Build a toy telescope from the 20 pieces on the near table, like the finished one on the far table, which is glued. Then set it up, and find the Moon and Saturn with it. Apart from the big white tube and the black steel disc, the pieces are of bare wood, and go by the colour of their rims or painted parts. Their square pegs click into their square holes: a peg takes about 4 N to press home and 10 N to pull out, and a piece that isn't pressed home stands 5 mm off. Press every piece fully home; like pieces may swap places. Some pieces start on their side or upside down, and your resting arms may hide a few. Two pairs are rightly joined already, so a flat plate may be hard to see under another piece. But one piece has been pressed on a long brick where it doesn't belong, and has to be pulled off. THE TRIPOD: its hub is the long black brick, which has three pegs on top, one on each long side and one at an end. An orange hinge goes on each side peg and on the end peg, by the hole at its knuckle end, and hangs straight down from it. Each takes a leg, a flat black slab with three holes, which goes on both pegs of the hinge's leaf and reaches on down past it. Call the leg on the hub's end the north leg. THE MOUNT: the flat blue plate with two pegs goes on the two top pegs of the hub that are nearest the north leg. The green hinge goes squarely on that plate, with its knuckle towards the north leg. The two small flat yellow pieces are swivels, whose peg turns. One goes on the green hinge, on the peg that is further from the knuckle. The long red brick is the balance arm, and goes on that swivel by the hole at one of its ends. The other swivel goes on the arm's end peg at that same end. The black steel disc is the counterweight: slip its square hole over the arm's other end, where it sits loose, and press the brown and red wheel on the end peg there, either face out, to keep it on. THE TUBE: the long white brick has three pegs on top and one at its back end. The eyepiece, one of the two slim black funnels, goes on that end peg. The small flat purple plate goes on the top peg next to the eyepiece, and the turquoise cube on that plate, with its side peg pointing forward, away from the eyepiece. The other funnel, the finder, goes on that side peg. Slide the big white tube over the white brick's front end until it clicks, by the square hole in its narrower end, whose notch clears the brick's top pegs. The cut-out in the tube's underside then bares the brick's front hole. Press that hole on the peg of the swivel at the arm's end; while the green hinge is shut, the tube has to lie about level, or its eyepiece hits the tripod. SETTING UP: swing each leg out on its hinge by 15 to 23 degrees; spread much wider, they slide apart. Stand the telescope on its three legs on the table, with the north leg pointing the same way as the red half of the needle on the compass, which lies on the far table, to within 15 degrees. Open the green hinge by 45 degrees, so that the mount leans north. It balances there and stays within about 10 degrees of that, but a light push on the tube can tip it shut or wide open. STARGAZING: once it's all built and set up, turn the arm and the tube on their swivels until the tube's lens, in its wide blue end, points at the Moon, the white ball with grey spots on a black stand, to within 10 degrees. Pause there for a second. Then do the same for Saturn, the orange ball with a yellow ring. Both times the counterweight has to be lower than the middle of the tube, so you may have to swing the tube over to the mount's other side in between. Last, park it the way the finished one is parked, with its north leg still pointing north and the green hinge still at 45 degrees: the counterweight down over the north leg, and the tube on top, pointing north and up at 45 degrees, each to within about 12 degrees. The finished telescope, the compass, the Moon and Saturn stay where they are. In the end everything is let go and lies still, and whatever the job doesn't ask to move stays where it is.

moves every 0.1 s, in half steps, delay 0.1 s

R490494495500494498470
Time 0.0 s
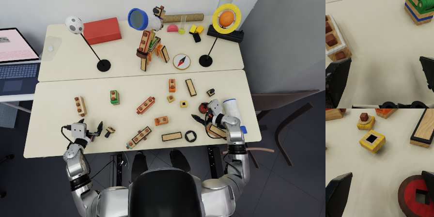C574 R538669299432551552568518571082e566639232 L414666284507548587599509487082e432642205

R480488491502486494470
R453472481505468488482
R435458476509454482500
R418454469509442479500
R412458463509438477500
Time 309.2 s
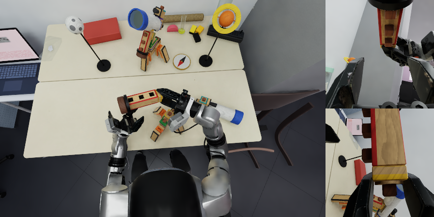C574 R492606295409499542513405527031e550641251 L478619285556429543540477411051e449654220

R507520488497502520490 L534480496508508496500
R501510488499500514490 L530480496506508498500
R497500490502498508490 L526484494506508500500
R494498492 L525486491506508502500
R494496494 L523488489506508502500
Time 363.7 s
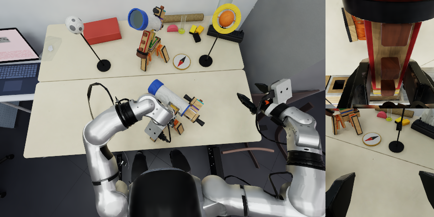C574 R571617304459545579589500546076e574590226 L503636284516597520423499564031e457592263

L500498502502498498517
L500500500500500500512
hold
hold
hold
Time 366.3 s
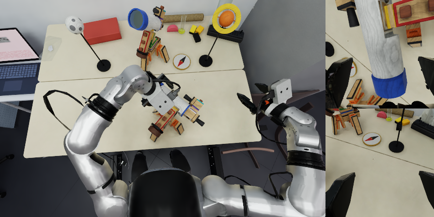C574 R571617304459545579589500546076e574590226 L498620298541591509430538440078e451585259

L503522514490478491500
L508520508494486494500
L508514502496494496500
L506506498
L504502498
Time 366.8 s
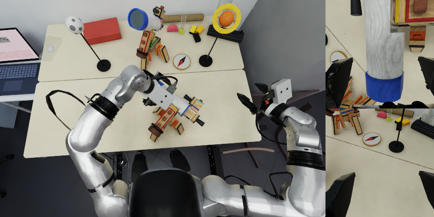C574 R571617304459545579589500546076e574590226 L498624301544589510440537429078e451586260

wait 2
L516528501
L530554502
L532564502498502500500
L526558505
L520544507
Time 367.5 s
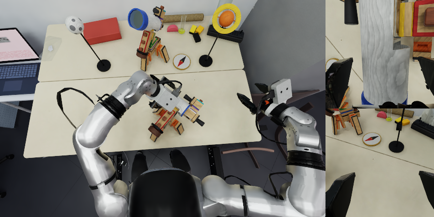C574 R571617304459545579589500546076e574590226 L503633300545589507440536428078e453589262

L514532509502500500500
L508518508
L504512506
L500504504502500500489
L498502504502500500489
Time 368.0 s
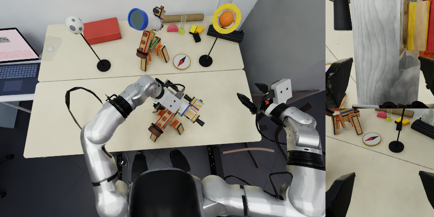C574 R571617304459545579589500546076e574590226 L506639301546589507440536428074e456593263

L498500504500500500493
L498500504
hold
hold
L500498502502500500480
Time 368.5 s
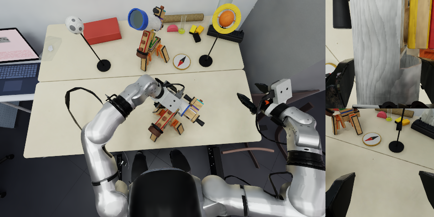C574 R571617304459545579589500546076e574590226 L506639301546589507440536428067e456593264

L500498502502500500480
L500498500500500500488
L500498500500500500488
L500498500500500500488
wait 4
L502490500504500496490
L504482500511502491490
L504474498517502487490
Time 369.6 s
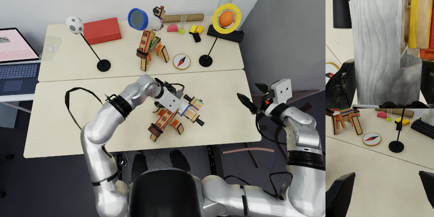C574 R571617304459545579589500546076e574590226 L505638301546588508441537429060e455593263

L504470496521504483490
L504470494523504481490
L504472494523504481490
L506472492525506481490
L505472490525506481490
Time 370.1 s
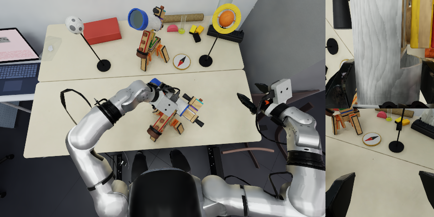C574 R571617304459545579589500546076e574590226 L504634301556581519445553436060e447590260

L505472490525506481490
L505472490525506481490
L505474488523506481490
L503474490523504483490
L501476488521504483490
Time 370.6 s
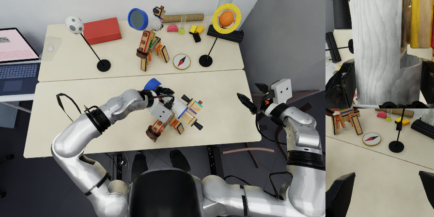C574 R571617304459545579589500546076e574590226 L503629299565570530450569448060e440589255

L501478488523504481490
L499480486523504481490
L499482484523506483490
L501488490515504489490
L501492490513504489490
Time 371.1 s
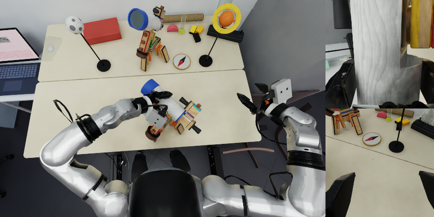C574 R571617304459545579589500546076e574590226 L502625296573557538457581460060e434590251

L499492488515504489490
L497492488515502489490
L497492486515504489490
L497492486517504487490
L497496490511502491490
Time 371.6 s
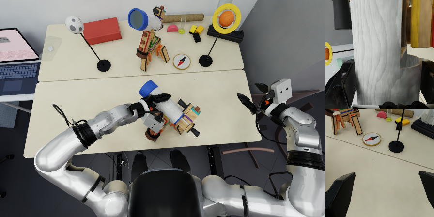C574 R571617304459545579589500546076e574590226 L501623294577547542463588470060e431591248

L500500492506502496490
L502502496
L502502496
L502504496
L502504498
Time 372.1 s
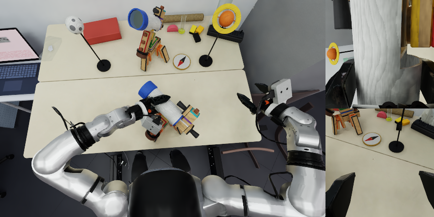C574 R571617304459545579589500546076e574590226 L500622293579543544465590474060e430592246

hold
hold
hold
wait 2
L504500496500498502490
L506498494502496504490
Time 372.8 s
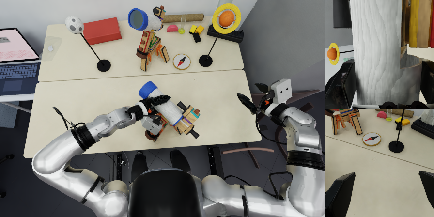C574 R571617304459545579589500546076e574590226 L501623293579543544465590474060e430592246

L504496494506494508490
L502496496507492512490
L502496496506494508490
hold
hold
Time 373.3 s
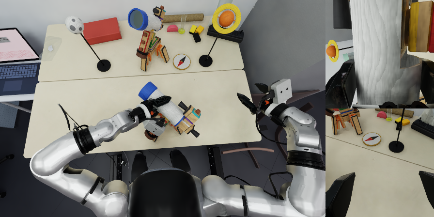C574 R571617304459545579589500546076e574590226 L501622293574546550461589476060e430590246

hold
hold
L502498498500502500516
L502498498500502500516
L502500500500502500512
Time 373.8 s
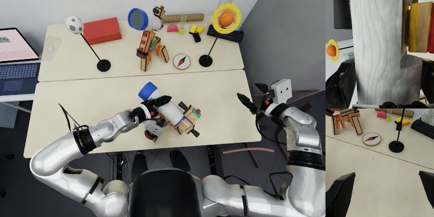C574 R571617304459545579589500546076e574590226 L501622293574546550461589476068e430590246

hold
hold
hold
hold
hold
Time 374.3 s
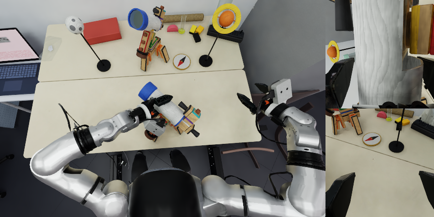C574 R571617304459545579589500546076e574590226 L501622293574546549461589477074e431590246

hold
hold
hold
hold
hold
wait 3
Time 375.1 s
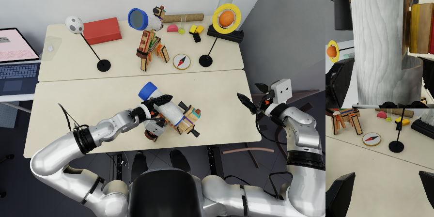C574 R571617304459545579589500546076e574590226 L501622293574546549461589476074e431590246

hold
hold
hold
hold
hold
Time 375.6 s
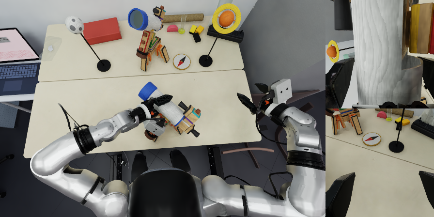C574 R571617304459545579589500546076e574590226 L501622293574546549461589476074e431590246

hold
hold
L494500502500492506492
L488500501499486510492
L490500499500488508475
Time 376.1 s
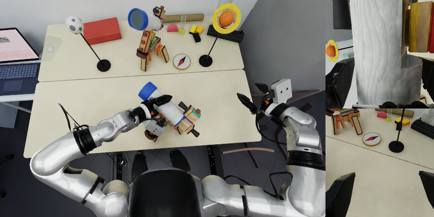C574 R571617304459545579589500546076e574590226 L501622293572547551459588476070e431590246

L494500498500494504479
L498500500500498502488
L498500500500498502488
L498500500500498500488
hold
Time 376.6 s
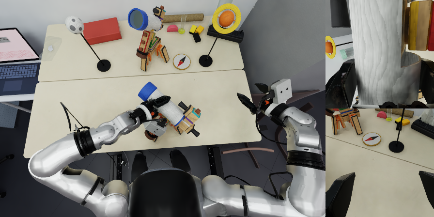C574 R571617304459545579589500546076e574590226 L500622293569549553458587474060e431589246

hold
hold
hold
L504500498500508502490
L510500499502516504490
L516500497502528508490
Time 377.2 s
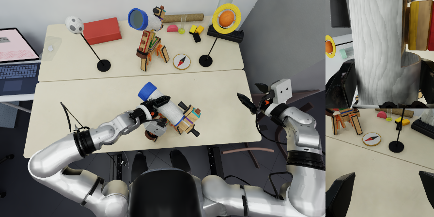C574 R571617304459545579589500546076e574590226 L500622293569549552458587474060e431589246

L520500495504534508490
L523500491503538510490
L523500491503540512490
L523502489503542514490
L521502489501540514490
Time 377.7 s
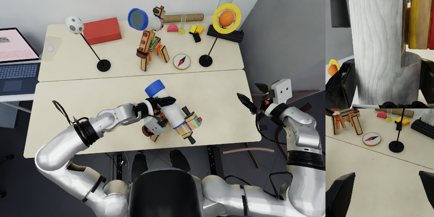C574 R571617304459545579589500546076e574590226 L504622292577554535446583487060e434589250

L521502487501540514490
L519504487499538514490
L511502491499526510490
L509502490499522510490
L509502490499522510490
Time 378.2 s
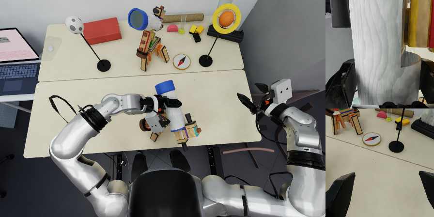C574 R571617304459545579589500546076e574590226 L508623290577562515437578503060e441589255

L508502492499522510490
L509502490499524512490
L509504488499526514490
L507504490499522512490
L502500494500512506490
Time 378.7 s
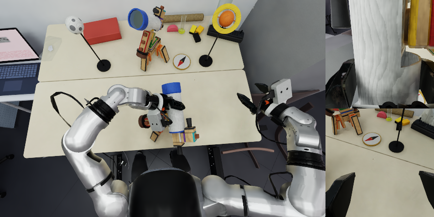C574 R571617304459545579589500546076e574590226 L511625288573569501432572514060e447589259

hold
hold
hold
hold
hold
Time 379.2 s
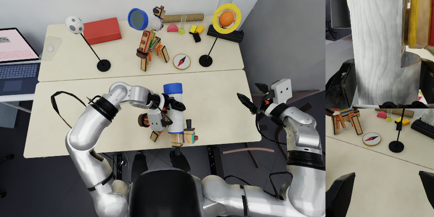C574 R571617304459545579589500546076e574590226 L511625287571570498431571516060e449589260

hold
hold
L500498500500500500516
L500498500500500500516
L502500502500500498511
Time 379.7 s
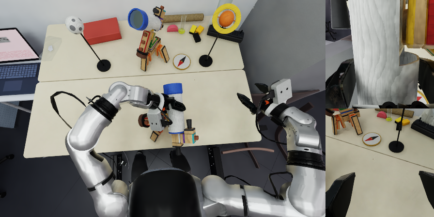C574 R571617304459545579589500546076e574590226 L511625287571570498431570516068e449589260

hold
hold
hold
hold
R494496500502494494500 L496498500
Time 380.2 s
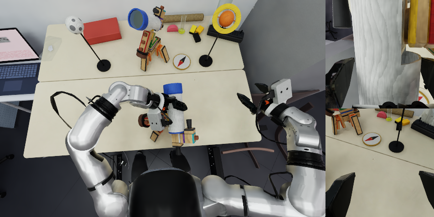C574 R571617304459545579589500546076e574590226 L511625287572570498431571516074e449589260

R486490497505488490500 L492494500
R470480494513472479500 L484486499
R456470491518460471500 L476476501
R446464491522450463500 L468464500
R443464489524446459500 L462458500
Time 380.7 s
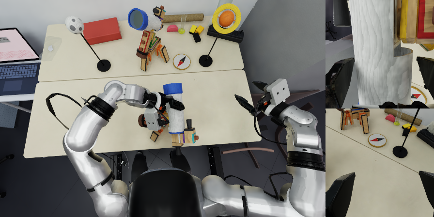C574 R566614303452545575579486560076e574589226 L508622287571570498431570517074e447589259

R441468489526444459500 L454452499
R441472489524444459500 L452450499
R441474489525444457500 L448450497
R443474487525444457500 L448454497496500498500
R445476487527446457500 L448462495494496496500
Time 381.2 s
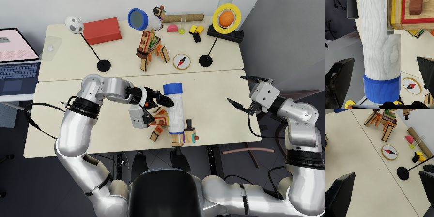C574 R554608300437550560540455580076e574591228 L498613287571571498431570516074e445586256

R445478487527446457500 L450470495494494494500
R445482487527446457500 L450486491492488494500
R445484487525446457500 L453496489490486491500e453516475
R447488487525446457500 L455510483488484491500e446524471
R449492487525448457500 L463514482489486489500
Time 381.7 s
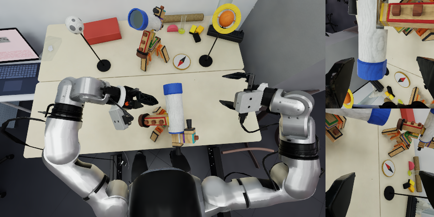C574 R540603297432561541485434574076e574594237 L484609286575566501434575505074e438586251

R451496487525448455500 L465518480490486491500
R449496487525448455500 L463524480489484489500
R449500487525446457500 L461526480487482489500
R451502487525448457500 L461526480487484489500
R451504489525446457500e470468532 L463524482487484489500
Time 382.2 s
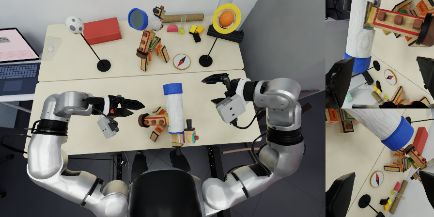C574 R530602295438573528443433548076e570595246 L476612283579560507440580492074e429590244

R451512489523448455500 L461528482486484491500
R451524489519448455500 L463526482486484491500
R449526487519446457500 L467526482486486491500
R453526489518450459500 L475520485488490491500
R456528491516456463500 L481516485492492494500
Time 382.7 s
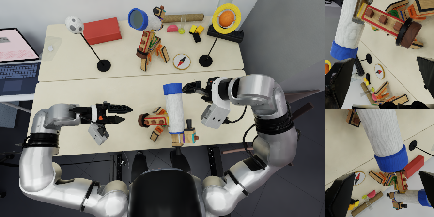C574 R518602292452585522414450506076e563588253 L467617280582555514448583477074e424593236

R462536496514466471500 L487512489494494496500
R464540500511474477500 L491512489494496498500
R474536502509484486500e486488505 L496510494
R480532503505490490500e490486499 L496508494
R492520504502496494500 L500506496e496512498
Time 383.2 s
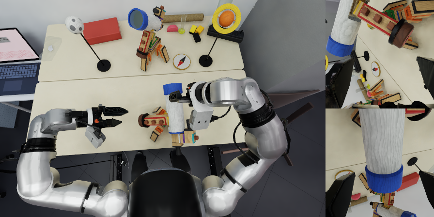C574 R511608292462590521408465484076e557586256 L464619278583554516451583473074e423594234

R494514500 L500504498e496512498
R494502498 L504494500
R494500498 L506488498
R496500498
R496500498 L500504498
